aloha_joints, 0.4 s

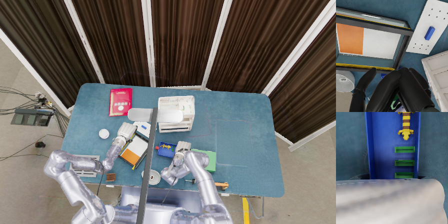R joints 95 -107 4 -86 36 83 -41, 381 -103 29, -6 20 -98, 98 -15 -9, 84, tips -19 81 133, -31 148 144, -31 74 86, -43 74 67, -58 71 57. L joints -47 -73 -18 -112 23 58 62, 431 189 143, -2 -39 -92, 96 -26 9, 55, tips 24 89 127, 45 131 145, 34 77 77, 47 83 63, 62 81 51. Camera 10 -39 1320, 45 3 -89, 8 -100 1
[-0.825, -1.278, -0.321, -1.962, 0.404, 1.010, 1.090, 0.58, 0.024, 0.089, 0.127, 0.045, 0.131, 0.145, 0.034, 0.077, 0.077, 0.047, 0.083, 0.063, 0.062, 0.081, 0.051, 1.666, -1.871, 0.078, -1.500, 0.636, 1.444, -0.710, 0.88, -0.019, 0.081, 0.133, -0.031, 0.148, 0.144, -0.031, 0.074, 0.086, -0.043, 0.074, 0.067, -0.058, 0.071, 0.057]

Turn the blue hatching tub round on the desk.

[-0.622, -1.275, -0.232, -2.152, 0.601, 1.187, 1.080, 0.64, 0.023, 0.089, 0.126, 0.045, 0.130, 0.145, 0.034, 0.077, 0.077, 0.047, 0.083, 0.063, 0.062, 0.081, 0.051, 1.617, -1.782, -0.049, -1.619, 0.415, 1.338, -0.677, 0.42, -0.019, 0.081, 0.133, -0.031, 0.148, 0.144, -0.031, 0.074, 0.086, -0.043, 0.074, 0.067, -0.058, 0.071, 0.057]
